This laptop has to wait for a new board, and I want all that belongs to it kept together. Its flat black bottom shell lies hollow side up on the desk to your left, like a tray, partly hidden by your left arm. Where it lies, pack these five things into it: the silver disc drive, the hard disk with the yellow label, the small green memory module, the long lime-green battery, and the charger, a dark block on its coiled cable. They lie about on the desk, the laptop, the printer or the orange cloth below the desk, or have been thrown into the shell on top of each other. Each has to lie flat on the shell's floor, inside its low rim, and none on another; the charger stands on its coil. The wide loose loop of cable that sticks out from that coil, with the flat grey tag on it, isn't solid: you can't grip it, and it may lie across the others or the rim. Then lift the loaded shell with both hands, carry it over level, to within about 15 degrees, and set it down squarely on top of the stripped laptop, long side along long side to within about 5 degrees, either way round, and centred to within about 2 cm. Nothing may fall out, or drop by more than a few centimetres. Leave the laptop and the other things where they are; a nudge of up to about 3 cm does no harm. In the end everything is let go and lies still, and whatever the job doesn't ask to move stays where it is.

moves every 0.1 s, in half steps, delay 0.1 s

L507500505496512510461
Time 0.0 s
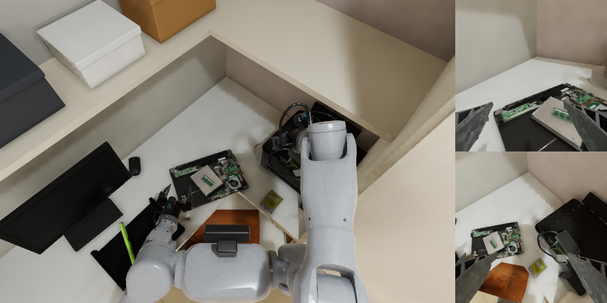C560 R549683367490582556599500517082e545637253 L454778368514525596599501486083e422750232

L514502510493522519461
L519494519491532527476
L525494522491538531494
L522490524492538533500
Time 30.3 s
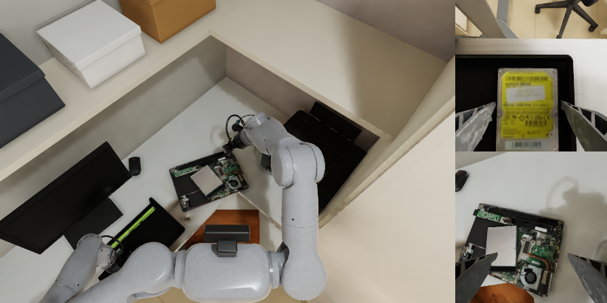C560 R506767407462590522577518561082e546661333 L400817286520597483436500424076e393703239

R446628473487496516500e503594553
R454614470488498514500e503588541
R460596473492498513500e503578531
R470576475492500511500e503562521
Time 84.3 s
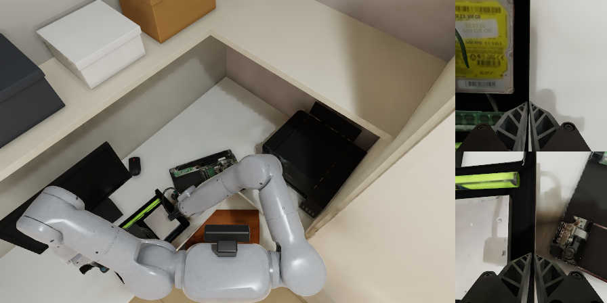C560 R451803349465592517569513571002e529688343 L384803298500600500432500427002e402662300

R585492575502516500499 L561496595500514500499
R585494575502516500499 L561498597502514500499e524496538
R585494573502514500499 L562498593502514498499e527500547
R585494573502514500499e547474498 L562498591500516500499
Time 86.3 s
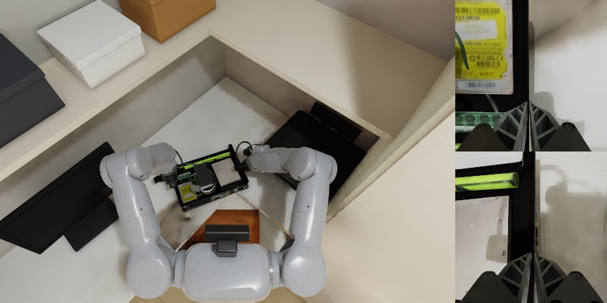C560 R522807404474592529592514537002e566686345 L439808383501600500408501461002e432678339

R503504509e486498502 L497508504
R503500507e488494502 L497502504
R505498505
R505498505
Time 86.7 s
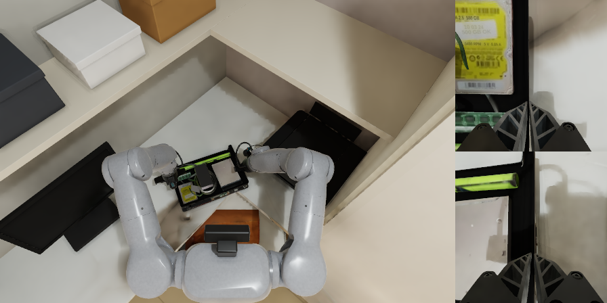C560 R522809405474592529592514537002e564687345 L439810383501600500408501461002e432680339

R505498505
R505498505
R506498503
R506498503
R504498503502502498515 L500498502500500502515
R504498503502502498515 L500498500500500502515
R502486502500500500510 L502488498500500500510
R496476497 L503476496
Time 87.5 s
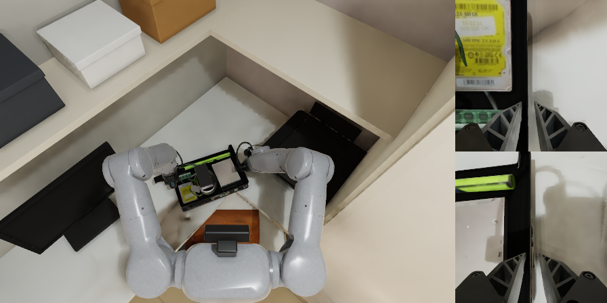C560 R523808405475592531592512536015e564686345 L439809384500600500408500461015e432679339

R496454499 L503456496
R496440497 L503440494
R496430501502500500540e499446480 L502432498498500498540
R494428501502500502540e500446478 L502432498498500500540
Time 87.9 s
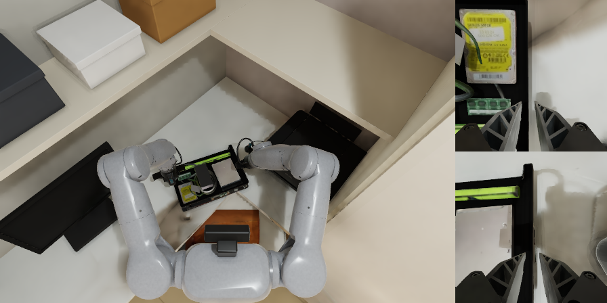C560 R523799405475592530592513536023e565680343 L439799384500600500408500461022e432673336

R496444499500500500540 L502448498500500500540
R496460499500500500532 L505462497500500498534e487478480
R496480497500500500520 L503482492498500500522e486490488
R496494497500500502507 L507494495498500498508
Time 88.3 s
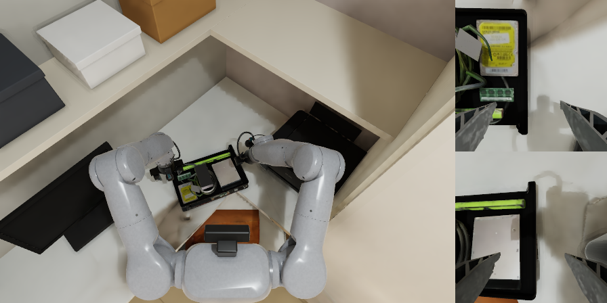C560 R523789406475592530592513536078e565672340 L438790384499600500408500461078e430667332

R497500495 L507500495
R497502495 L503500494
R494502497 L505500497
R494502497 L505500497
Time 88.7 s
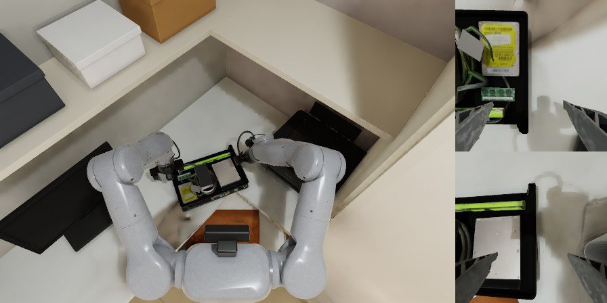C560 R523788406475592531592513536082e566672339 L439789384500600500408500461082e429667332

R496502497 L503500496
R496500497
hold
hold
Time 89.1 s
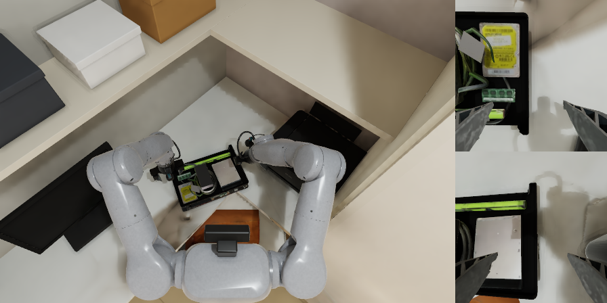C560 R522788405475592530592513536082e566672339 L439789384500600500408500461082e429667332

hold
hold
hold
hold
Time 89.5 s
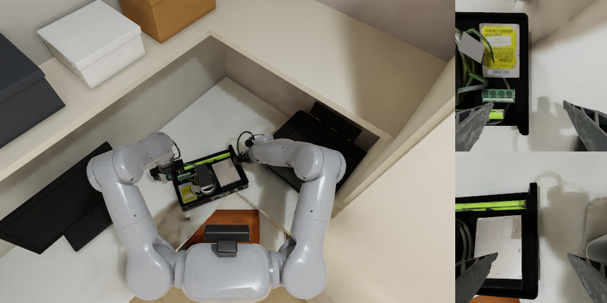C560 R522788405475592530592513536082e566672339 L439789384500600500408500461082e429667332

hold
hold
hold
hold
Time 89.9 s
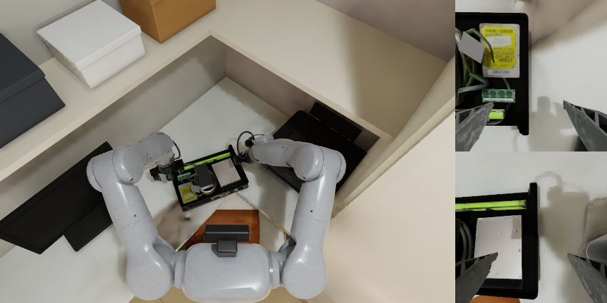C560 R522788405475592530592513536082e566672339 L439789384500600500408500461082e429667332

hold
hold
hold
hold
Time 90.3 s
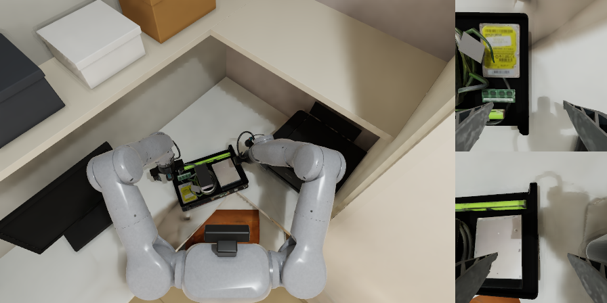C560 R522788405475592530592513536082e566672339 L439789384500600500408500461082e429667332

done
